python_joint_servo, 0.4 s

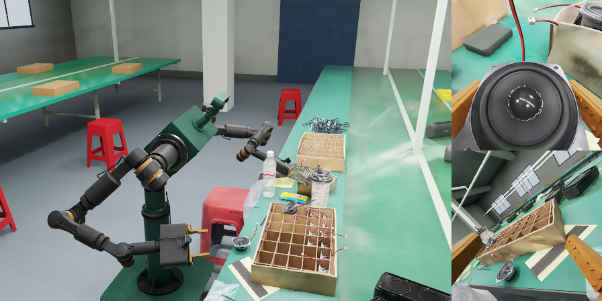R joints 90 -71 113 117 -30 32 -83, 433 -563 144, 95 29 7, 27 -74 -61, 72. L joints -35 64 19 -127 -19 114 -122, 652 326 56, 80 33 -51, 39 -92 0, 65. Base. Camera 777 -1673 897, -22 91 -34, 97 24 0
right.servo_j([1.564, -1.235, 1.978, 2.036, -0.531, 0.567, -1.456])
right.gripper.move(0.072)
left.servo_j([-0.604, 1.113, 0.337, -2.212, -0.327, 1.982, -2.138])
left.gripper.move(0.065)
base.move(0.000, 0.000, 0.000)

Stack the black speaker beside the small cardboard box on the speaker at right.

left.servo_j([-0.627, 1.141, 0.150, -2.245, -0.422, 1.977, -1.956])
left.gripper.move(0.054)
base.move(0.000, 0.000, 0.001)
